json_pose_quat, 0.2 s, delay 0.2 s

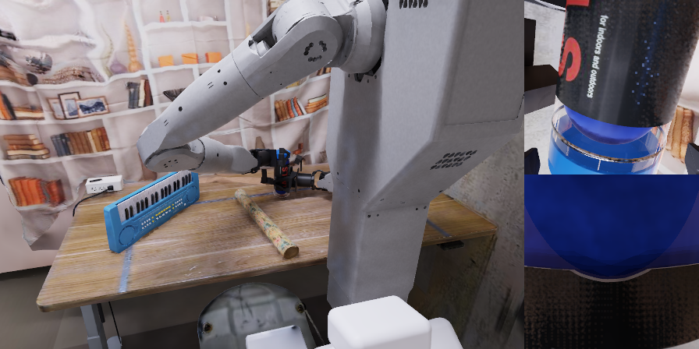R 593 84 72, 43 90 -2, 90 -43 0, 74. L 577 81 183, 59 -79 -14, 77 61 -20, 87. Camera -706 495 678, 89 -24 -40, -26 -97 0
{"right": {"position": [0.593, 0.084, 0.072], "rotation": [0.374, -0.604, -0.378, -0.593], "gripper": 0.074}, "left": {"position": [0.577, 0.081, 0.183], "rotation": [0.552, 0.270, 0.707, -0.350], "gripper": 0.087}}

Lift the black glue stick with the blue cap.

{"right": {"position": [0.590, 0.088, 0.073], "rotation": [0.380, -0.600, -0.382, -0.591], "gripper": 0.050}, "left": {"position": [0.580, 0.083, 0.181], "rotation": [0.581, 0.282, 0.681, -0.346], "gripper": 0.088}}
